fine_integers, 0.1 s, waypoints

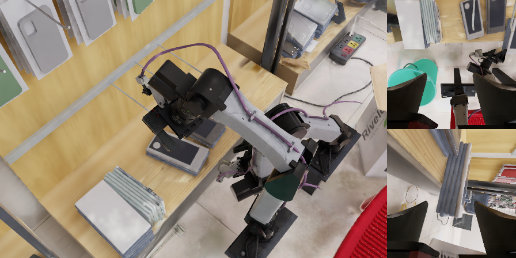R 234 -65 45, 87 -43 -26, 19 -20 96, 87. L 271 235 439, 46 1 -89, 0 -100 -1, 87. Camera -104 596 1274, 36 -40 -84, -75 -67 0
23428,-6456,4546,16719,9337,8359,8658,27079,23502,43875,-30436,104,-7381,8700

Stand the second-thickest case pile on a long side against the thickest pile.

23800,-6597,3661,16308,9141,8501,8700,27085,23495,43896,-30433,107,-7398,8700
